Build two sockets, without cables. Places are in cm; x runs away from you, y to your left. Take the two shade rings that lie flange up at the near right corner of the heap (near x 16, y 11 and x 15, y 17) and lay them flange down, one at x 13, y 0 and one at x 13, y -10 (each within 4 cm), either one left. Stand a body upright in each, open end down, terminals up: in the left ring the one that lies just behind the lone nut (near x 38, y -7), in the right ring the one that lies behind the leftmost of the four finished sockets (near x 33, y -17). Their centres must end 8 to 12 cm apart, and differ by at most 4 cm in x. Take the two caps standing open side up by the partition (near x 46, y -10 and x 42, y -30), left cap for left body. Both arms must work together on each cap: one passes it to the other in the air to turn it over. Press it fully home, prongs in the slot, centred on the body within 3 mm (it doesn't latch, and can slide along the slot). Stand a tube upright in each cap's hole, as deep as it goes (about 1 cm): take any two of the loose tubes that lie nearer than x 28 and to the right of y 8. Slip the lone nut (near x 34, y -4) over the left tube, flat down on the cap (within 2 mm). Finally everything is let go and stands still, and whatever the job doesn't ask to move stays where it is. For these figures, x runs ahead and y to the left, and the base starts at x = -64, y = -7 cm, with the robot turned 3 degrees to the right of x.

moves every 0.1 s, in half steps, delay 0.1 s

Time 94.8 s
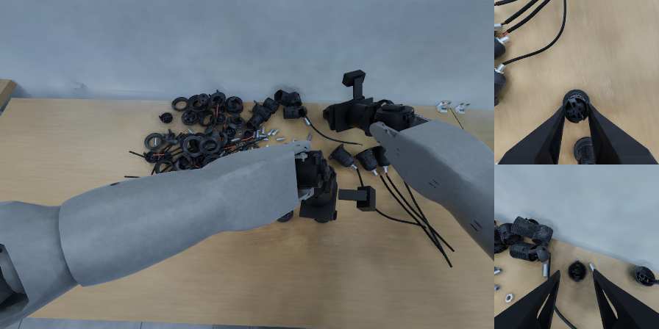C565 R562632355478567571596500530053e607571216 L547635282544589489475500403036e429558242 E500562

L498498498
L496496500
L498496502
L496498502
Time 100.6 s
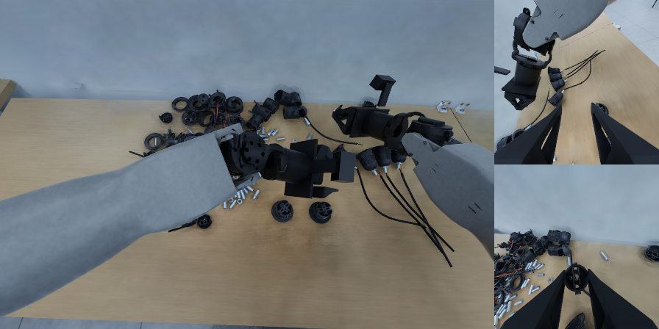C565 R561621344456554572589537526035e611574201 L544604292587550502485530406047e410553230 E500562

R492468456501492536490 L495452512513500463500e493508468
R490468457501490538490 L495450514513498463500e499512470
R494470456501490538490 L493458513511498463500
R496470458501492536490 L497458508509500463500
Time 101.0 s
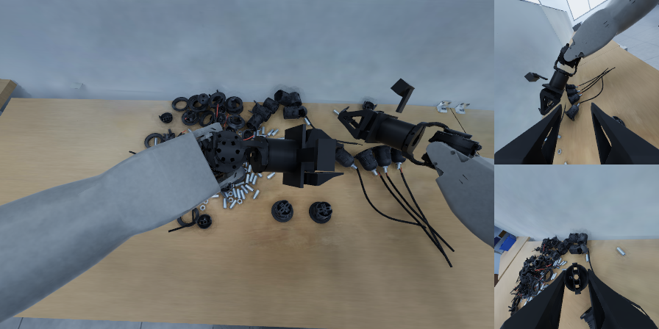C565 R559614336438539569574559533035e613575193 L543592296597525506495542410047e409553225 E500562

R499468460501492536490 L497458512509500465500
R493466460501490538490 L502452518511498465500
R495468460501490538490 L517464511508498473500
R495470460501492538490 L527476506504500482500
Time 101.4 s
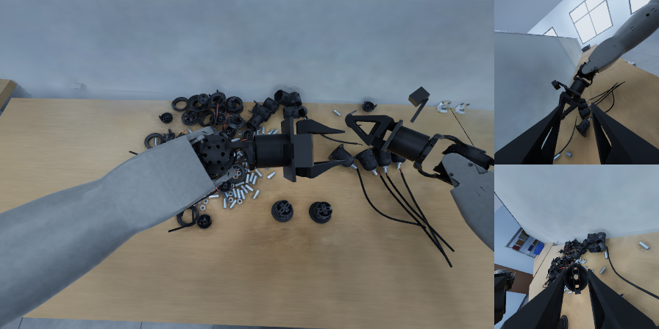C565 R558606328426518564552576538035e614575187 L542583298600501507506549413047e410555223 E500562

R497470460501492536490 L528490502501500492500
R494470458501490536490 L526494500
R495470460499490538490 L518498498
R495470462499492538490e478506480 L510500499
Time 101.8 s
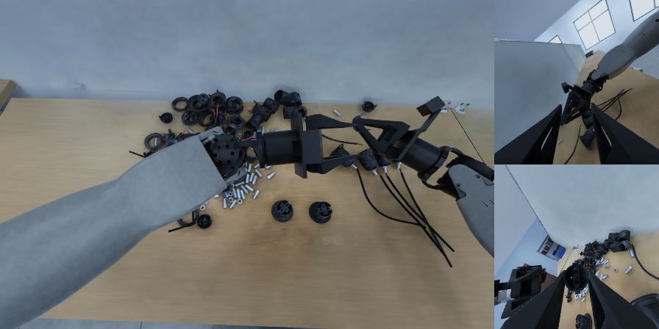C565 R558598320419496559527586543035e614575183 L546581299600495507509549413047e414558223 E500562

R493468460501492538490e474506478 L506500499
R487468459501490540490
R489470461499490538490
R491470463499490538490
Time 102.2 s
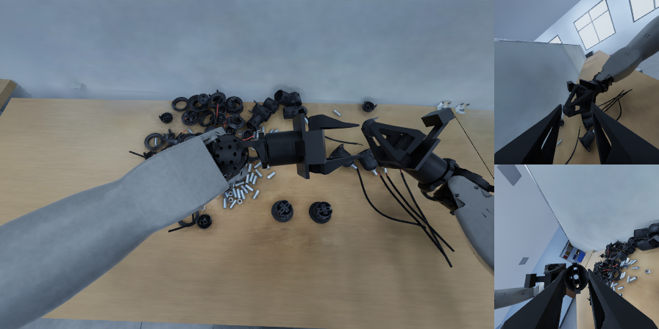C565 R558591314420476554504589545035e611576180 L547581299600495507509549413047e414558223 E500562

R491468461501490538490
R493470464501492536490
R492482477500494524490
R493486483500496518490
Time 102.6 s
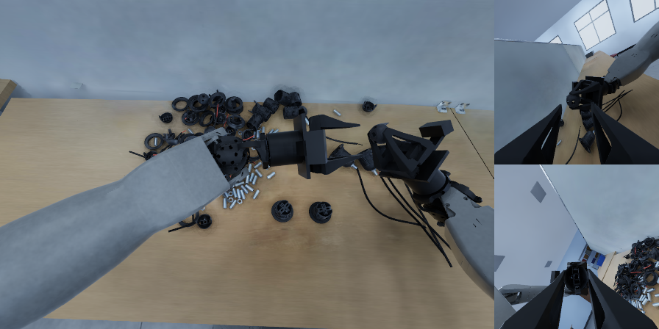C565 R558585306425455549477586546035e608577177 L547581299600494507509549413047e414558224 E500562

R494484482500496518490
R494480482500496520490
R495486484499496516490
R495490488499496512490e510496499
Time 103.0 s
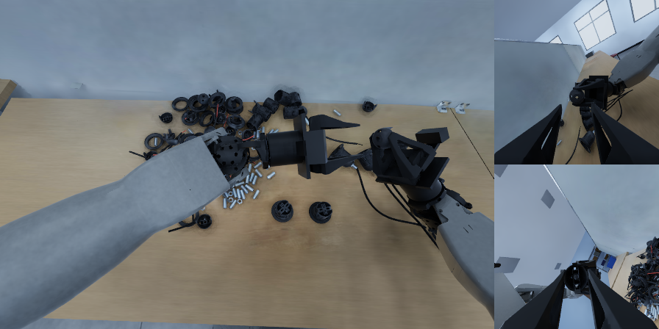C565 R558583303430446547466583544035e606577175 L547581299600494508509549413047e414558224 E500562

R495490490501496510490e516494503
R497490490501496510490 Le505504494
R503484494501498510490 Le505504494
R502486496501498508490
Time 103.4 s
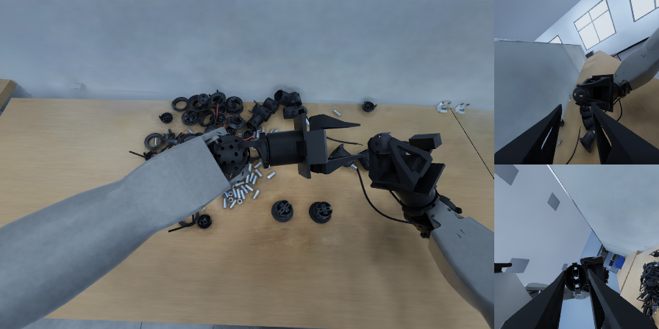C565 R556581299434440545457579543035e607577174 L547580299600494508510549413047e415559223 E500562

R498494496
R498496498e516494505
R498496500e516494505
hold
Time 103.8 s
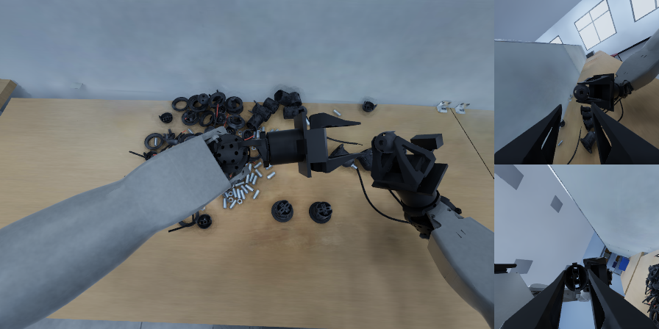C565 R556580299436438545454578542035e607577174 L547580299600494508510549413047e415559223 E500562

R502494504
R498496500
hold
hold
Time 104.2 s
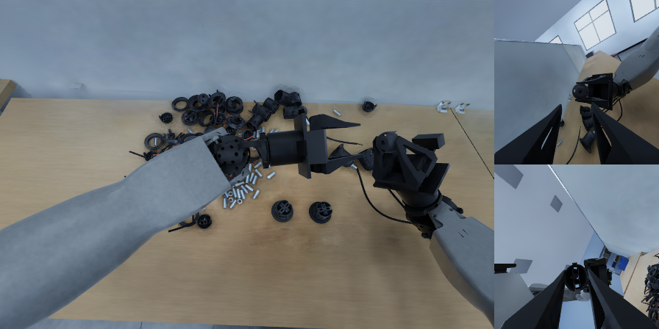C565 R557580299436438545454578543035e608576174 L547581299600494508509549413047e415559223 E500562

hold
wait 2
L510500497
L518500494502500498500
L532500493
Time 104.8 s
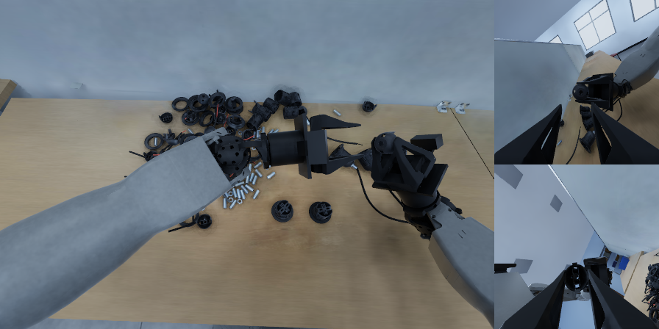C565 R557580299435438544454578543035e609576174 L548581299600494508509549413047e415559223 E500562

L536500493
L534498493500500496500
L524498496
L518498500
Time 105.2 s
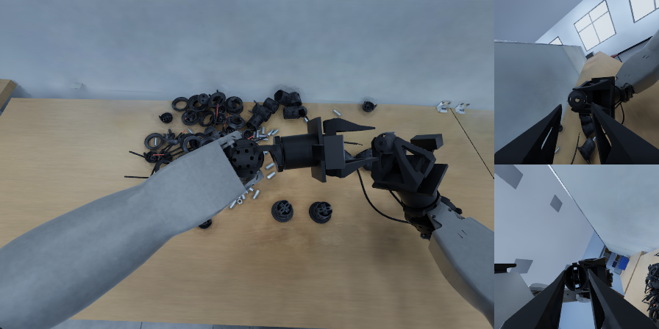C565 R557580299435438544454578543035e609576174 L554581298599493507510549414047e420562223 E500562

L516498501
L518498500
L518496500
L514496501
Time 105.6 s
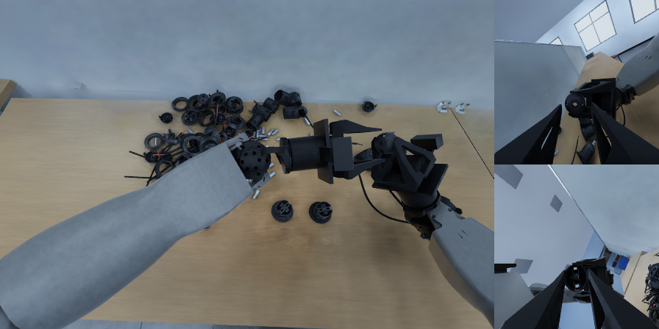C565 R557580299435438544454578543035e609576174 L557582297599493507510549413047e422563223 E500562

L510496501
L508496503
L506496503
L504496502
